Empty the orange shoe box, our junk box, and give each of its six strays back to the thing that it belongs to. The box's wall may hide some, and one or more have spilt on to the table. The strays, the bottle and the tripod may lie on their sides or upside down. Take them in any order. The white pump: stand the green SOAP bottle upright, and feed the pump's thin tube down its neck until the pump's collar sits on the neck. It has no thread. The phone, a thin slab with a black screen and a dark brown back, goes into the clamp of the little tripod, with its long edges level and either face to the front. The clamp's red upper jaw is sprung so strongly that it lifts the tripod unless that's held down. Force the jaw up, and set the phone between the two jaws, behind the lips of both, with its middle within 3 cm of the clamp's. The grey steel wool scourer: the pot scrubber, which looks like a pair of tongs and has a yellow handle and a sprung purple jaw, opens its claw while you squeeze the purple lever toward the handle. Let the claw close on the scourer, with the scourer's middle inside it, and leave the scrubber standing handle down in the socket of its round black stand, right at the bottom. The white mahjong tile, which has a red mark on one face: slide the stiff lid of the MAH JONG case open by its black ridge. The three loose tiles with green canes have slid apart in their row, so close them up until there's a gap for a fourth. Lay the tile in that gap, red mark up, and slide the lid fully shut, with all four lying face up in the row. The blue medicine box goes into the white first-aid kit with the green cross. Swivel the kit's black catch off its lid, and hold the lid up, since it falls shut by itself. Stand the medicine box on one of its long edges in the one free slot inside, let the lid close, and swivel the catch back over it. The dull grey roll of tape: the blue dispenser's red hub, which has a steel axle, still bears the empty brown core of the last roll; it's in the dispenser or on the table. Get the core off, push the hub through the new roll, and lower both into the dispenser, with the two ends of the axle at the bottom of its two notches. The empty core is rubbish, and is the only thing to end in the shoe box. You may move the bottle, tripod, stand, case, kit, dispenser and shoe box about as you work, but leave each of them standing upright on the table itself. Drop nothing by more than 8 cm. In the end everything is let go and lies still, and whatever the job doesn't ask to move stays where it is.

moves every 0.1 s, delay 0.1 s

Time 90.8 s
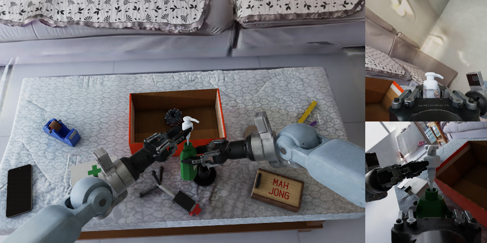C558 R500710351409542507531554578054e615636280 L504690365578495562552449431027e389674249

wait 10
L499502498
L500504497
L500507495501499499490
L500508494
L501511492
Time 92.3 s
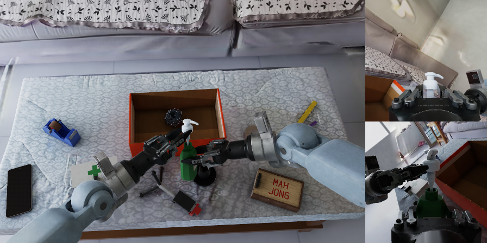C558 R500710351409542507531554578054e615636280 L504692363578494563552450431027e389675248

L501509493
L501506496
L501505497
L501504497
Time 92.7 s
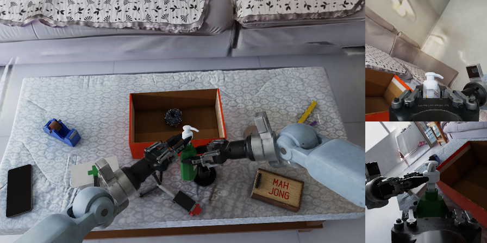C558 R500710351409542507531554578054e615636280 L504695361578494563552450431027e389676247

L501506495
L501505497
L501504497
L501503497
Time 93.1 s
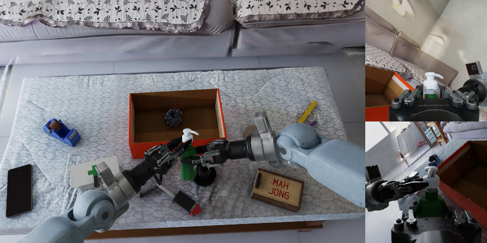C558 R500710351409542507531554578054e615636280 L504697360578494563552450431027e389676246

L501503498
L501501499
L501500500500500500519
L501499500500501500519
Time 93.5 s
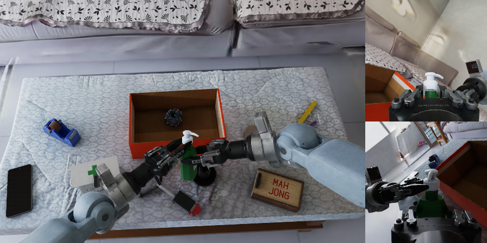C558 R500710351409542507531554578054e615636280 L504699359578494563552450431028e389676246

L501499500500501500517
L501499501500500499506
hold
hold
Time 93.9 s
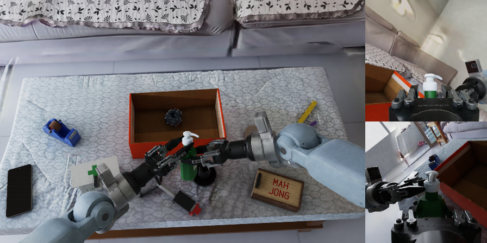C558 R500710351409542507531554578054e615636280 L504699359578494562552450431045e389676245

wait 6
L488500492
L477501484
L457507489498499507500
L446509498495499512500
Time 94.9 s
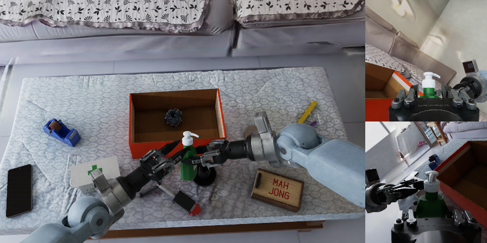C558 R500710351409542507531554578054e615636280 L499699355578495562552449431045e385674242

R505490508502503500490 L440507510495498515500
R510480517504507499490 L442507515495499516500e475470491
R517467528506510497490 L442506517494499516478e480473493
R519460531506511497490 L440506518494498517478
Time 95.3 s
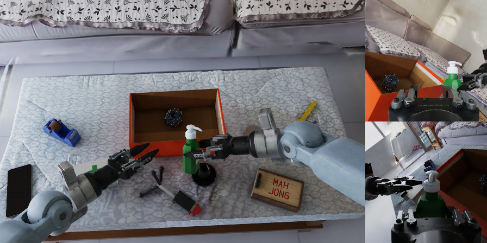C558 R503705356411543515537550578054e618634278 L477704357576517562562454436043e374662238

R521457535507512497490 L439507518494497517485
R522461536508512496490 L439507518494498517500
R524469540508514496490e507498489 L439508518494498517500
R527476544509515496490e505503492 L438508519494498517500
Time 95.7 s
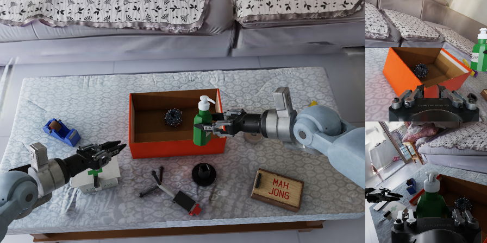C558 R511690371418545535553540574054e622629274 L455708362569540560572463442025e369652237

R529489545509515496490 L439509518494498516500e496488505
R531496546509516495490 L437509518494498517500e498489508
R532501548508516495490 L437507519494497517500
R531501548508516495490 L437506519494497517500
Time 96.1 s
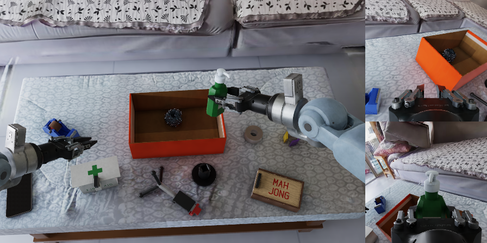C558 R522685391431543558571527565054e622630273 L432713368557561556580474446025e368647241

R532505549509516495490e490517509 L438507518494498516500
R532509548509516495490e487521510 L439508518493498516500
R530521544507516496490 L442508518493497516500
R529530542507515496490 L443508518494497516500
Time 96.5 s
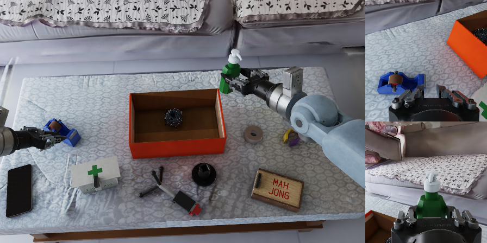C558 R534686411449538577586514550054e618636277 L407717373539578549586489450025e368642248

R526541536507514496490 L454506514495498512500
R525549531505513496490 L463504510496499510500
R523554528504511496490 L479502506498499506500
R525552529505512496490e464536514 L492500503
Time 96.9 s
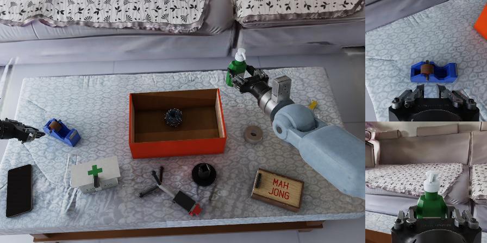C558 R541701426466530589594506534054e608646284 L391720377525586544588499452025e370636256

R524551524504511496490e463535511
R521549519503509497490
R516540511501505498490 Le499489503
R511533504 Le499488503
